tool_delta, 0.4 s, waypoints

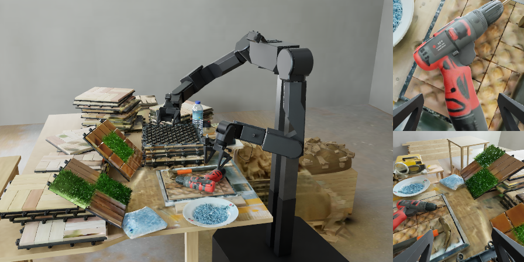R -148 641 1865, -19 29 -94, -98 0 20, 72. L 73 762 1664, -36 88 -31, -58 5 81, 89. Camera 878, 0 34 94, 100 0 0

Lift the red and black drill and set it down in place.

R495500506499501501501 L487506494497497493501
